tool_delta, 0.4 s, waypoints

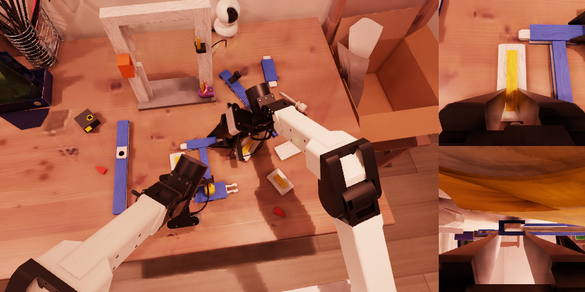R -17 732 339, -84 53 -12, 15 0 -99, 28. L -103 727 226, -9 86 49, 99 1 17, 15. Camera 752, 0 91 40, 100 0 0

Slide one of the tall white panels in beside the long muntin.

R499506504495500498472 L499500499500500500485
